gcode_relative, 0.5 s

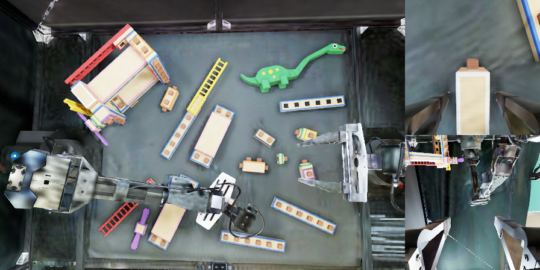R -3 -168 300, 0 100 -2, -100 0 4, 61. L -112 -6 21, -12 -21 -97, -88 47 1, 56. Camera -6 5 862, 10 6 -99, 0 -100 -6

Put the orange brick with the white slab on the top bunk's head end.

T2 G91 G1 X-0.3 Y0.3 Z-0.3 A0.1 B-0.1 C0.1 S16.5
